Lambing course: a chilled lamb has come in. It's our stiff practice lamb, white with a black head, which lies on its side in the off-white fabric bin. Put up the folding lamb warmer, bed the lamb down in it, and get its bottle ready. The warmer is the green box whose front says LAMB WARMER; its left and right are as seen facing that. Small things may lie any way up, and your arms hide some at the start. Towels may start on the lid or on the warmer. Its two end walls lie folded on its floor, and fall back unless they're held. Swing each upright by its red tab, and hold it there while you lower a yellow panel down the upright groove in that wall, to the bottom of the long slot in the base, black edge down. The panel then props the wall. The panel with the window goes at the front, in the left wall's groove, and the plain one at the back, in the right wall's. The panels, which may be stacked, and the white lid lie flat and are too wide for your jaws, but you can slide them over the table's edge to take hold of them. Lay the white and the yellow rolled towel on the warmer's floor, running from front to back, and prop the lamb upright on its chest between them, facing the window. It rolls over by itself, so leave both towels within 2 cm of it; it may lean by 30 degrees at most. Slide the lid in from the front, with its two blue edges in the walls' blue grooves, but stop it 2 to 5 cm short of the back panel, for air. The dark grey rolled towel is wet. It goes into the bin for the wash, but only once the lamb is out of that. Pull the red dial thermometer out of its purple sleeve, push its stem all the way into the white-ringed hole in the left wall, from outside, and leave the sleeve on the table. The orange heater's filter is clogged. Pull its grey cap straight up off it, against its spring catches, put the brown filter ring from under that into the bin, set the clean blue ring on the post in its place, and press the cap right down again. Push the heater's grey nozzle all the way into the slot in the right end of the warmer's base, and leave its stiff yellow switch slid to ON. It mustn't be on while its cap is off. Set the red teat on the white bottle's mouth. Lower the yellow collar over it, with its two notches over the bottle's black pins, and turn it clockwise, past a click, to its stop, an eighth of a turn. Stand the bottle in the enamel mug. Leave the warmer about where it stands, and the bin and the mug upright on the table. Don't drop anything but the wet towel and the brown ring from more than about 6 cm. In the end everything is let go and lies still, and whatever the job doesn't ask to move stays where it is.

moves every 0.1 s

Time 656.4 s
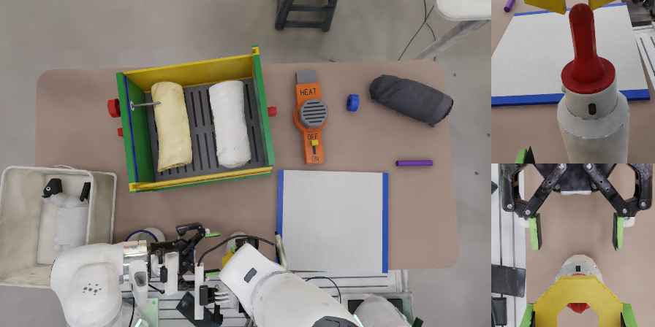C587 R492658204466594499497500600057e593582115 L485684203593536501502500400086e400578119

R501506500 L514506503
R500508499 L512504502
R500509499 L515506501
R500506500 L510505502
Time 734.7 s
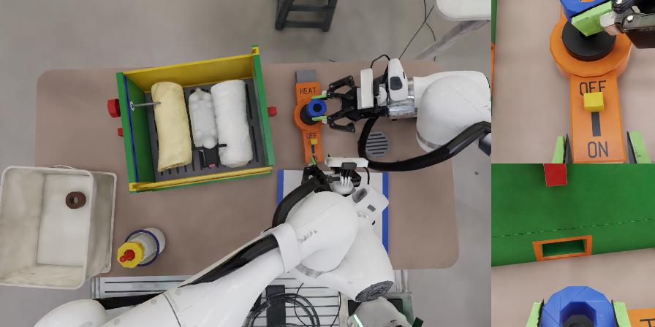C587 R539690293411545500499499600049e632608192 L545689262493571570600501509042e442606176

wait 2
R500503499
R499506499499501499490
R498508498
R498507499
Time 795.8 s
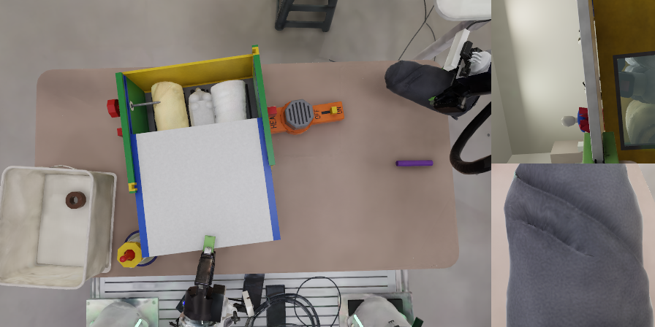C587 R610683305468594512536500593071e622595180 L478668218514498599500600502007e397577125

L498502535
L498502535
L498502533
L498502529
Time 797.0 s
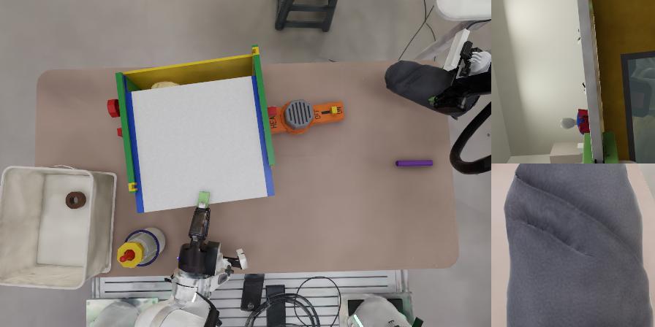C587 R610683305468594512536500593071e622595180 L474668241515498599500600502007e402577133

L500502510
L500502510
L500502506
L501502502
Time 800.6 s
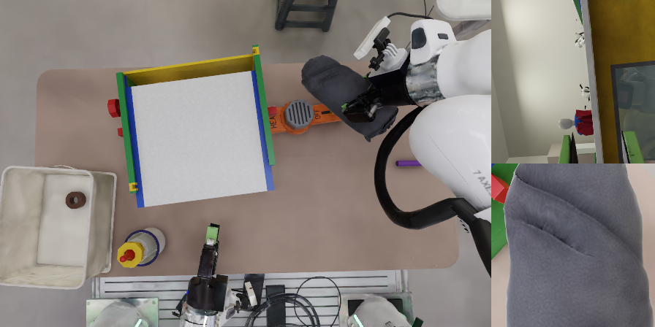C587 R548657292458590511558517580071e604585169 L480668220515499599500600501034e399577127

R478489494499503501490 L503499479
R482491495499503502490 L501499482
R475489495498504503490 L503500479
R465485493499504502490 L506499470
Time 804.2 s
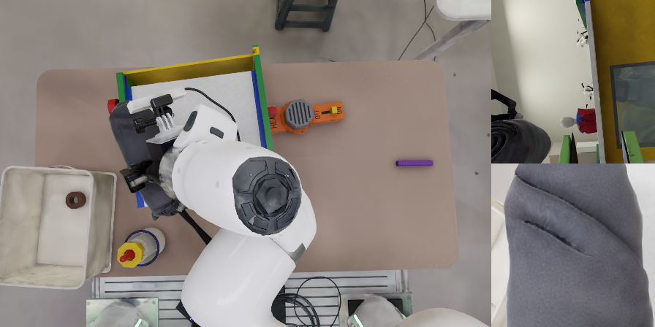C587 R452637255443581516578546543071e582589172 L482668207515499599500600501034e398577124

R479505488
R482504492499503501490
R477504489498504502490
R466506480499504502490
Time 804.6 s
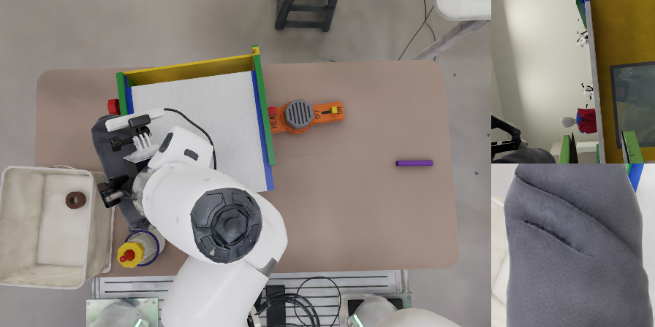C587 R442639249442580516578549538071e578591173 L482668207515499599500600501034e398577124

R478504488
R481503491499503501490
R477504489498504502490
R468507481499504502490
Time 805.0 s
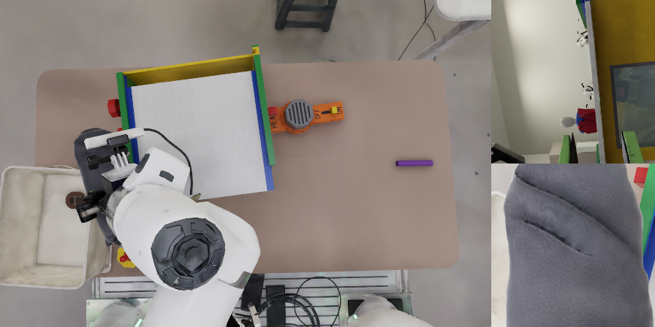C587 R432641243441579517579552533071e574593174 L482668207515499599500600501034e398577124

R478504488500503502490
R481502491499503501490
R477503488499504502490
R467507480499504502490
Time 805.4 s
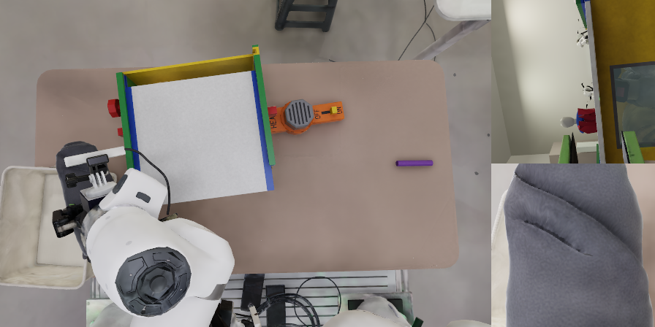C587 R422643236440578519579554528071e568596174 L482668207515499599500600501034e398577124

R478505488500503501490
R481502492499503501490
R477502488499504502490
R467506480499504502490
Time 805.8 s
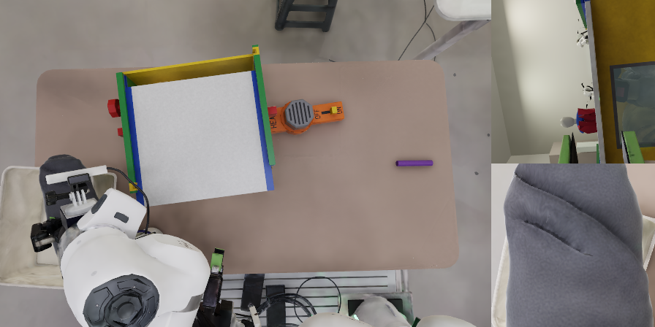C587 R412645230439577520579557523071e561600174 L482668207515499599500600501034e398577124

R477505488
R480503493499503501490
R477503489499504502490
R467506480499503502490
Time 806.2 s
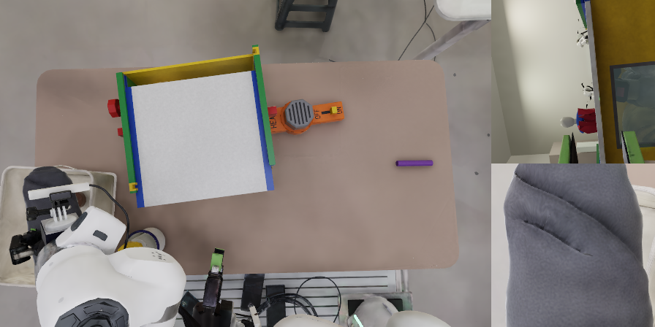C587 R402647224438575521578559519071e554605173 L482668207515499599500600501034e398577124

R477505487
R482508496500503501490
R480513494500503501490
R471519486500502501490
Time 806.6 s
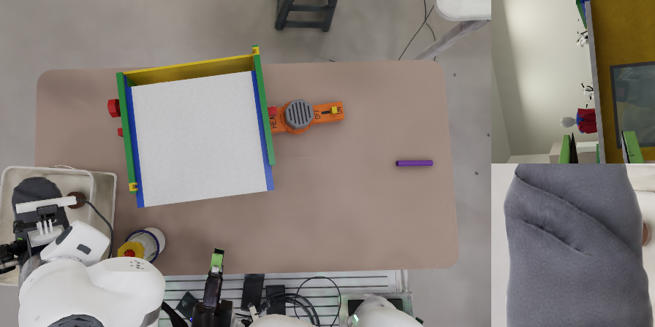C587 R393652219437575522578561515071e547612171 L482668207515499599500600501034e398577124

R473523493
R481522502
R484522501500501500490
R489512498 Le502501495
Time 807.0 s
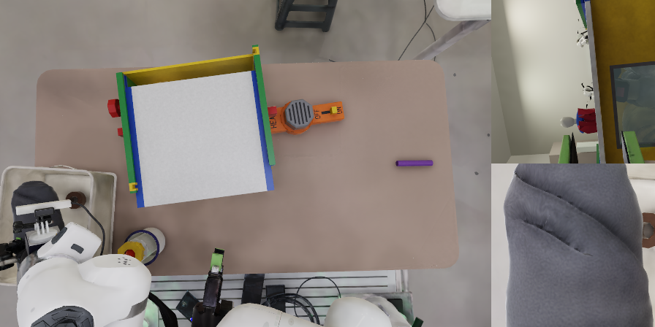C587 R385662218437575523578561514071e539622171 L482668207515499599500600501034e398577124

R492508499 Le502501495
R494509501
R492512501
R492510500
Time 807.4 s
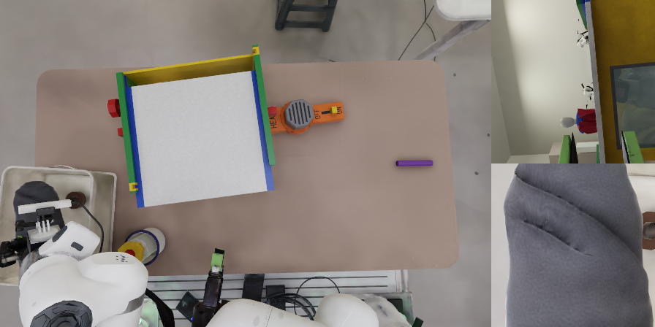C587 R382666218437575523578561513071e536626171 L482668207515499599500600501034e398577123

R495505500
R496505499
R496506499
R495505500
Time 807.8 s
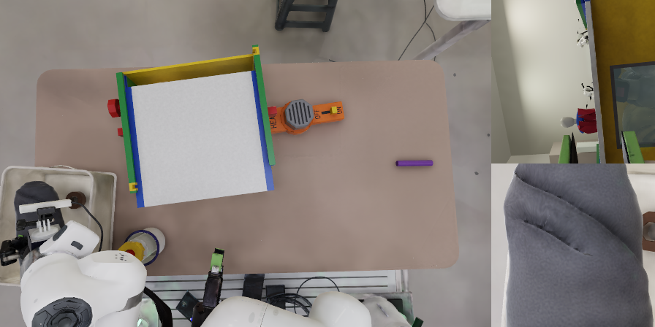C587 R380669218437575523578561513071e534629170 L482668207515499599500600501034e398577123

R496505500
R497503499
R498501499
hold
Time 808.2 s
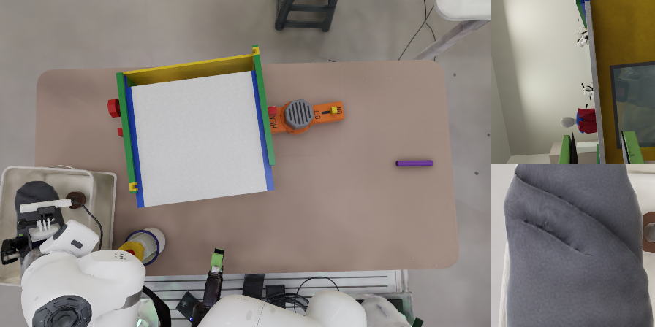C587 R380670218437574523578561513071e533631170 L482668207515499599500600501034e398577123

hold
hold
hold
hold
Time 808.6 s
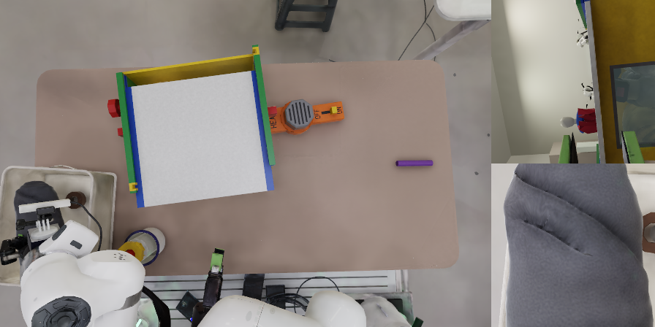C587 R379670218437574523578561514071e533632170 L482668207515499599500600501034e398577123

hold
hold
R500500499500500500516
R500500499500500500516
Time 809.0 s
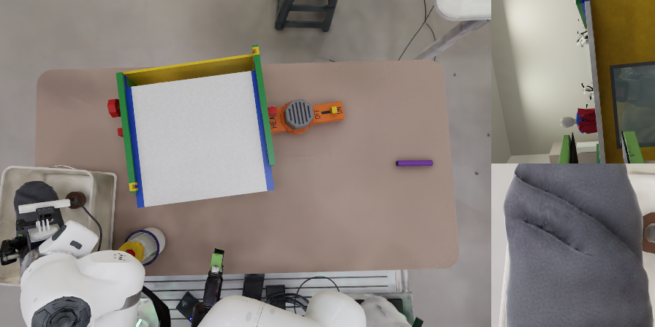C587 R379670218437574523578561514074e533632170 L482668207515499599500600501034e398577123

R500500500500500500516
R501500500500500500510
hold
hold
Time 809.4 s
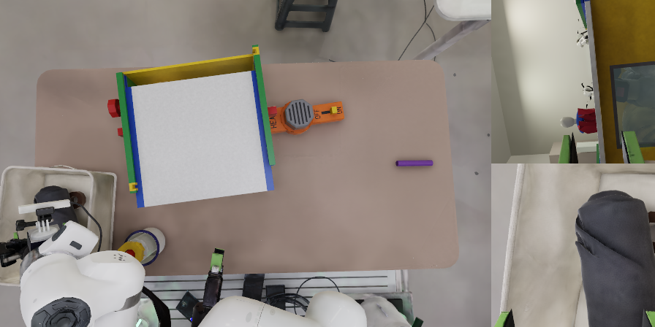C587 R380670218437574523578561514087e533631170 L482668207515499599500600501034e398577123

hold
hold
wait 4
R504493499
R508487497
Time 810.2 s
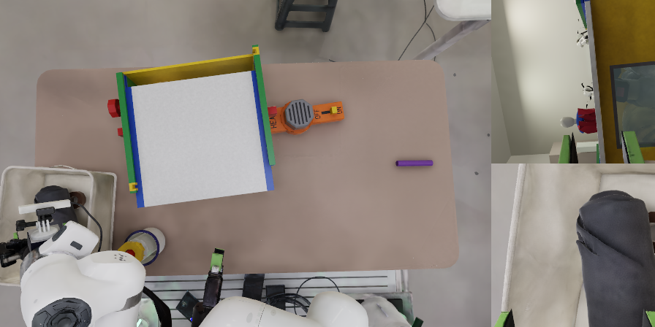C587 R380668218437574523578561514087e534629170 L482668207515499599500600501034e398577123

R512483496
R511485495
R510487495
R510487495
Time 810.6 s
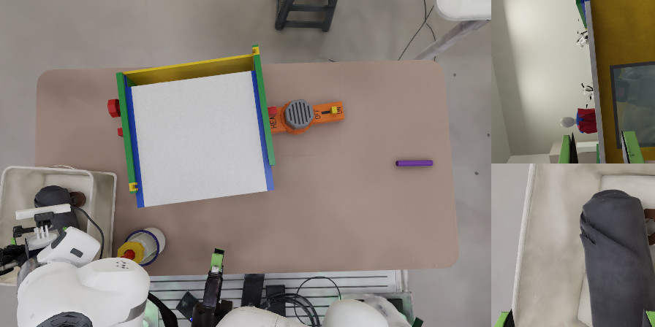C587 R385662216437574524578561514087e538621170 L482668207515499599500600501034e398577123

R506492496
R502498498
R499503499
hold
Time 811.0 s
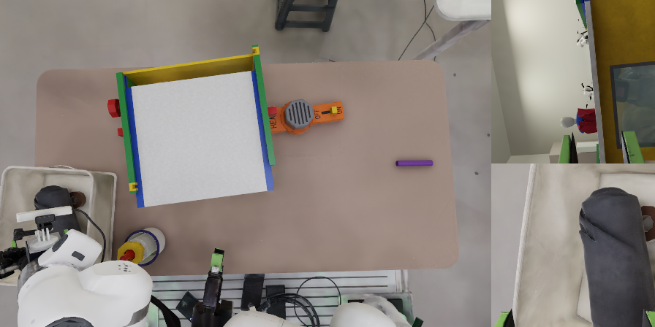C587 R386661216437574523578561514087e541618170 L482668207515499599500600501034e398577123

hold
hold
R516486508501498498500
R533472517502496495500
R546464521503495493500
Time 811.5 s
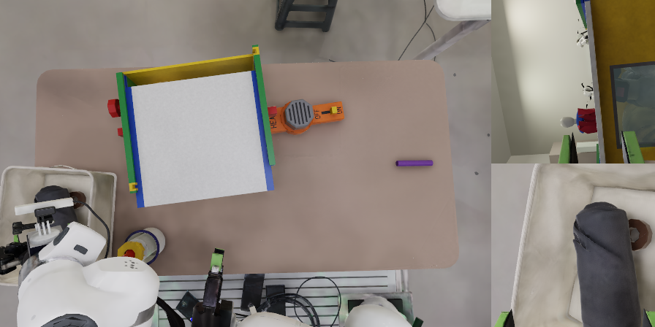C587 R394652221440576523580557518087e546612171 L482668207515499599500600501034e398577123

R544467517502495494500
R535480512502495495500
R531485513502496496500
R529485510501496496500
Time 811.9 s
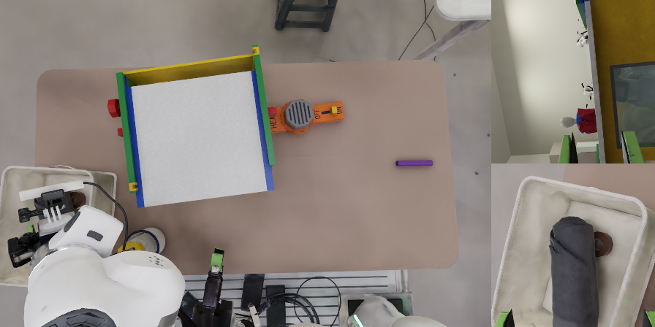C587 R409643228444579523582551525087e556602171 L482668207515499599500600501034e398577123

R518491504500498498500
R520492506501498497500
R524494508502497497500
R534488512502496496500
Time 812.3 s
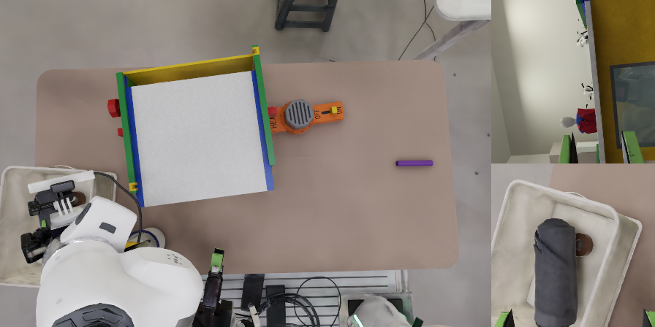C587 R419639231446581523583547529087e562598171 L482668207515499599500600501034e398577123

R524491507501497497500
R521497504500498497500
R524499506501497497500
R536494512502497496500
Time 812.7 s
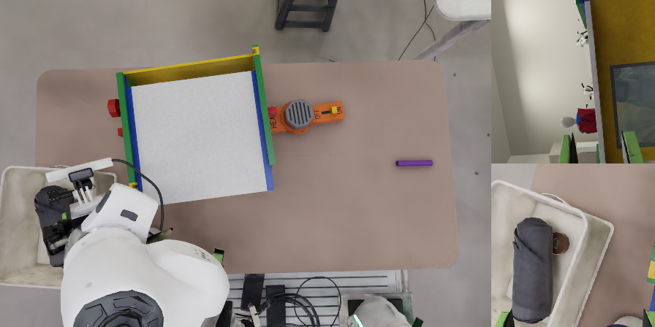C587 R429636235449583522584542533087e569593169 L482668207515499599500600501034e398577123

R524494505501498498500
R521499503501498498500
R526502507501497497500
R537498512502497496500
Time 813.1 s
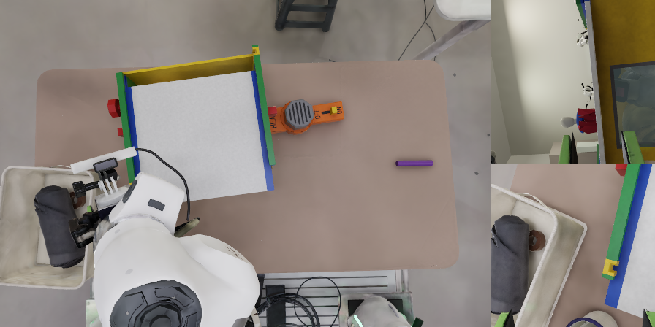C587 R441635239452585523585538537087e575589165 L482668207515499599500600501034e398577123

R523497504501497498500
R521500503501497498500
R527501507501497497500
R537499512502497497500
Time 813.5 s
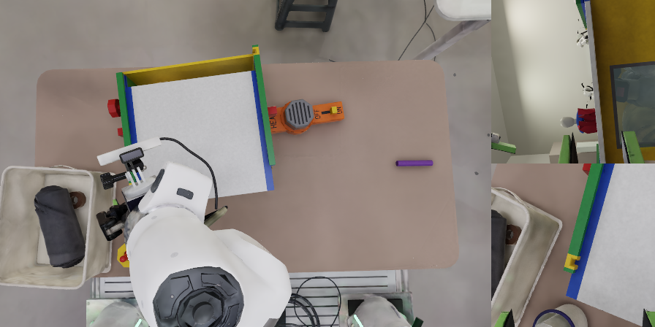C587 R452635242455586523585533541087e580586161 L482668207515499599500600501034e398577123

R523498504
R521500503501498498500
R526500507501497497500
R537498511501497496500
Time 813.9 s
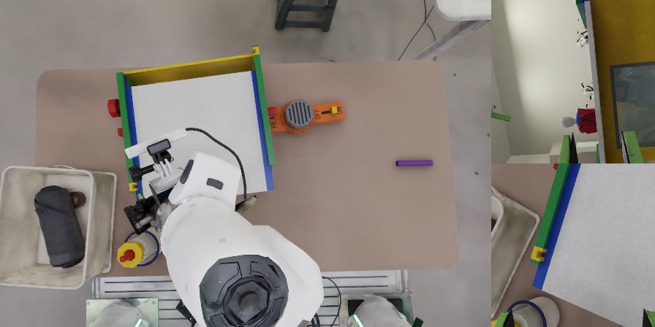C587 R463634245458588523585529545087e584583156 L482668207515499599500600501034e398577123

R523498505501498498500
R521500504501498498500
R527500507502497497500
R538498512502497496500
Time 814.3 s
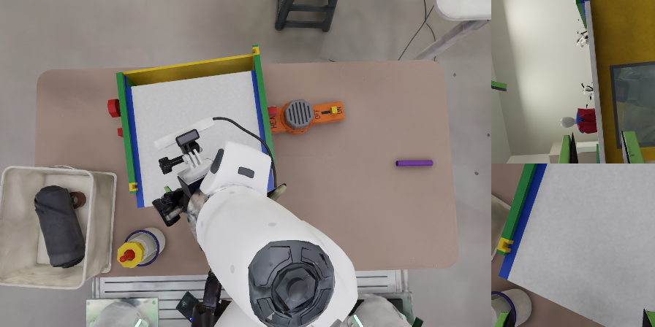C587 R474634249461589524584524548087e587582152 L482668207515499599500600501034e398577123

R522498505
R520500504500498498500
R527500508501497497500
R538497511502497497500
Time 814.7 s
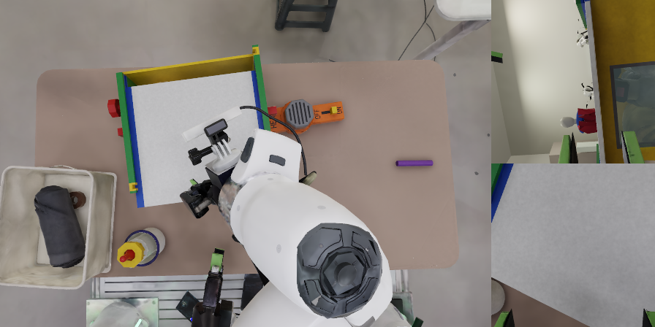C587 R486633252464590524584520551087e589580148 L482668207515499599500600501034e398577123

R522497504501498498500
R520500503501498498500
R527500508502497497500
R538498512502497496500
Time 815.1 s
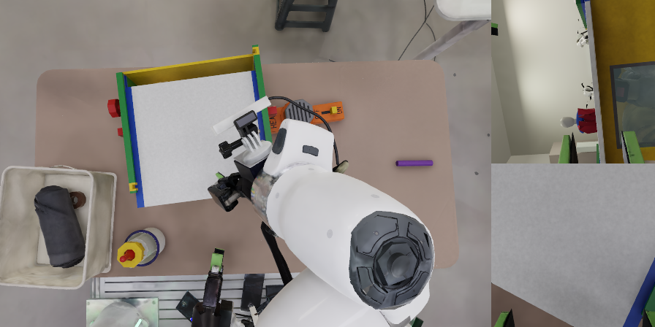C587 R497633255467591526582515555087e591580144 L482668207515499599500600501034e398577123

R522498505501498498500
R520499504501498498500
R528500507501497497500
R538498511502497497500
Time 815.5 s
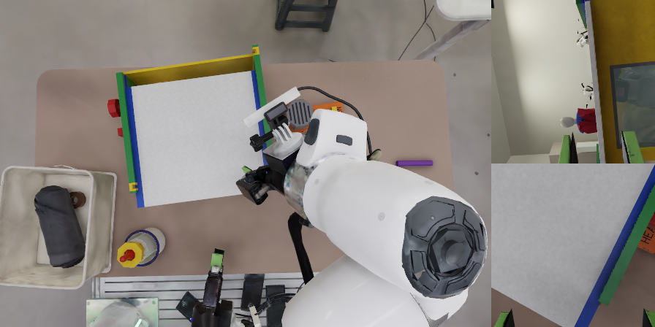C587 R508632259470592526581510558087e593579141 L482668207515499599500600501034e398577123

R521498506501497499500
R520500504501497498500
R527499507501497497500
R536497510502498496500
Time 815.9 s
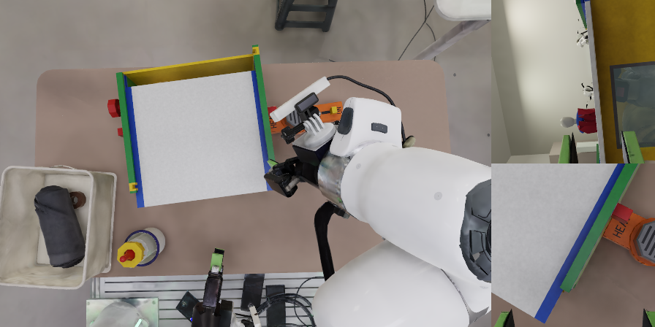C587 R519632262472592527579506561087e594579140 L482668207515499599500600501034e398577123

R522498506501498498500
R515500503501498498500e507499499
R516500504e507499500
R518499505501499498500
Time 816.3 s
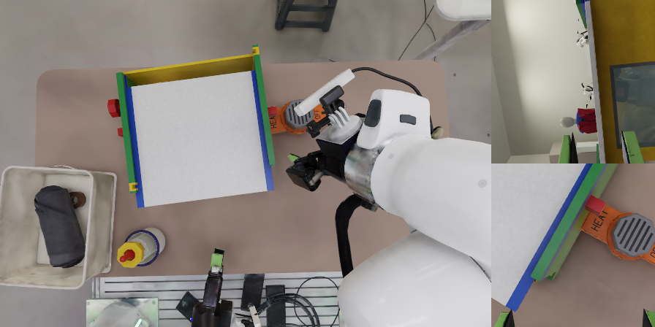C587 R527632264474593528578503562087e596579139 L482668207515499599500600501034e398577123

R513499503
R510499502501498499500
R510500502
R508500502
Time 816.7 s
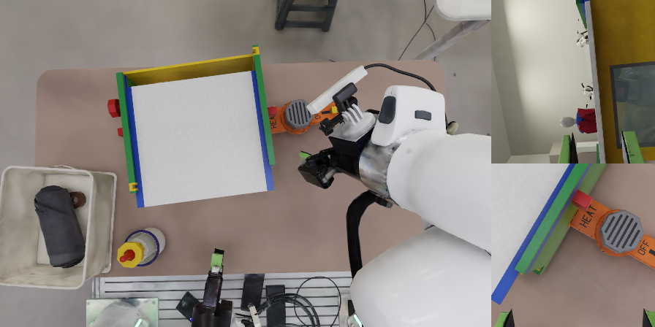C587 R531631265475593528577501564087e597579138 L482668207515499599500600501034e398577123

R507499502500499499500
R507499502
R508499502
R504499501
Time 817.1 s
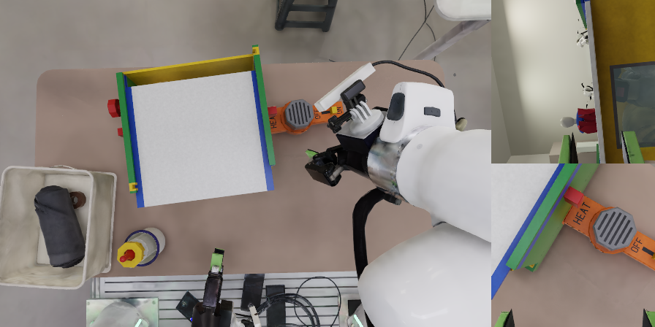C587 R534631266476593528577500564087e597579138 L482668207515499599500600501034e398577123

hold
hold
hold
hold
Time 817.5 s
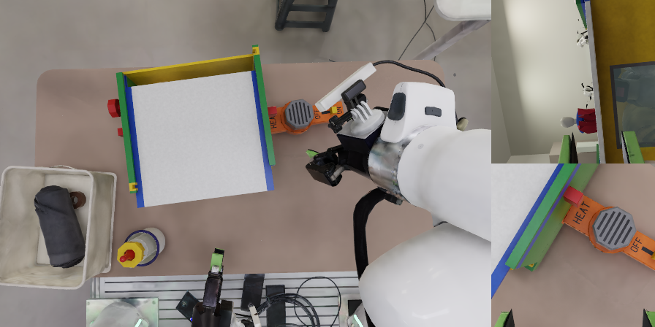C587 R534631266476593528576500564087e597579138 L482668207515499599500600501034e398577123

hold
hold
hold
hold
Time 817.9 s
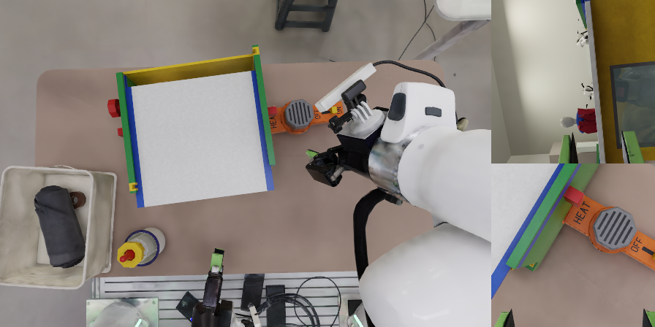C587 R534631266476593528576501564087e597579138 L482668207515499599500600501034e398577123

hold
hold
hold
hold
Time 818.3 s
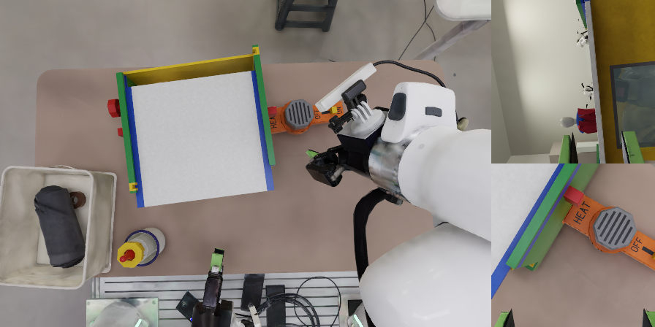C587 R534631266476593528576501565087e597579138 L482668207515499599500600501034e398577123

done
